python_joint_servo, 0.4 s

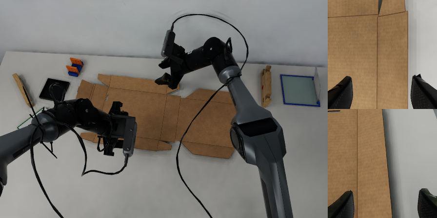R joints 18 150 -138 44 64 -79, 523 10 77, 12 69 -72, 99 -13 4, 55. L joints -23 98 -56 -32 36 96, 305 92 83, 17 -39 -90, -98 7 -21, 51. Camera 14 -31 821, 45 3 -89, 6 -100 0
right.servo_j([0.310, 2.627, -2.407, 0.764, 1.120, -1.386])
right.gripper.move(0.055)
left.servo_j([-0.393, 1.715, -0.976, -0.562, 0.628, 1.677])
left.gripper.move(0.051)

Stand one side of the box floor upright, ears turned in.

right.servo_j([0.319, 2.633, -2.413, 0.778, 1.143, -1.391])
right.gripper.move(0.056)
left.gripper.move(0.050)
